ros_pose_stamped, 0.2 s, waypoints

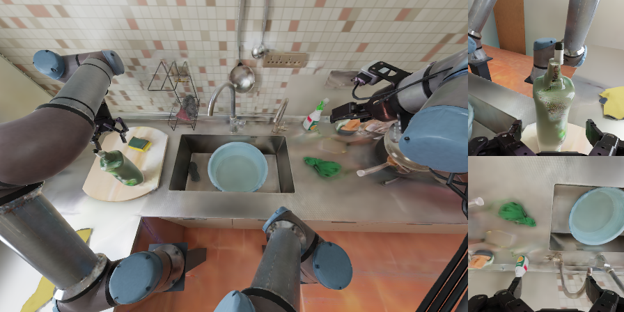R 376 -347 615, 47 2 -88, 1 100 2, 88. L 435 483 428, -79 -29 -54, -38 92 5, 87. Camera 67 2 966, 49 -2 -87, -4 -100 0
right_pose: {position: {x: 0.3763, y: -0.3469, z: 0.6146}, orientation: {x: 0.009, y: 0.971, z: 0.010, w: 0.241}}
right_gripper: {position: 0.0876}
left_pose: {position: {x: 0.4347, y: 0.4833, z: 0.4284}, orientation: {x: 0.183, y: -0.858, z: 0.070, w: 0.474}}
left_gripper: {position: 0.0875}

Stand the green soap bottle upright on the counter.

left_pose: {position: {x: 0.4347, y: 0.4925, z: 0.4184}, orientation: {x: 0.192, y: -0.839, z: 0.084, w: 0.502}}
